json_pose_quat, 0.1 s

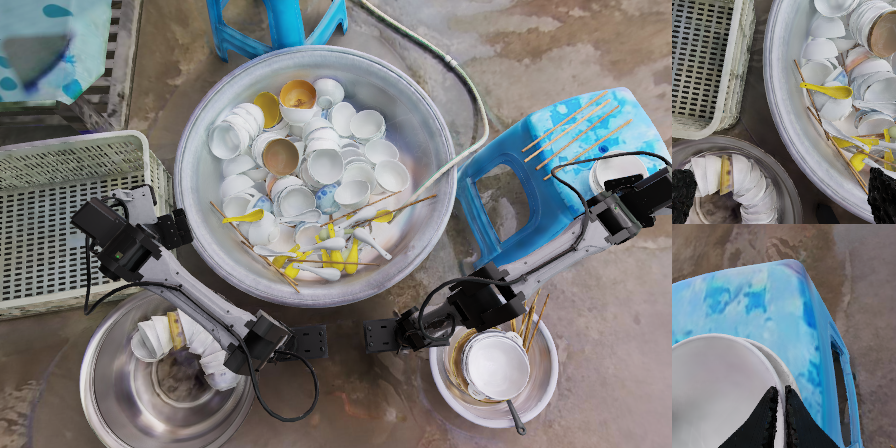R 222 -613 559, 33 -69 -65, -94 -17 -30, 7. L 243 359 550, 44 10 -89, 23 -97 0, 93. Camera -21 24 1418, 27 -2 -96, -9 -100 0
{"right": {"position": [0.222, -0.613, 0.559], "rotation": [0.146, 0.655, -0.627, 0.395], "gripper": 0.007}, "left": {"position": [0.243, 0.359, 0.550], "rotation": [0.024, -0.966, -0.112, -0.232], "gripper": 0.093}}

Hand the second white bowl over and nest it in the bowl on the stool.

{"right": {"position": [0.216, -0.612, 0.563], "rotation": [0.151, 0.652, -0.628, 0.397], "gripper": 0.000}, "left": {"rotation": [0.024, -0.966, -0.111, -0.232], "gripper": 0.094}}
